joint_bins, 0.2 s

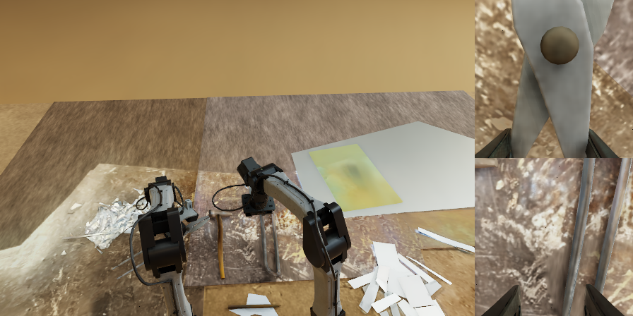R joints 28 106 95 -66 5 22, 361 -26 158, 23 3 -97, 9 -100 -1, 42. L joints 12 105 79 -64 0 62, 326 265 86, -1 -1 -100, -77 -64 1, 44. Camera -300 72 1016, 74 -4 -67, -5 -100 0

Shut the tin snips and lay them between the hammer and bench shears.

117 111 110 132 127 120 109 112 130 131 128 128 95 0
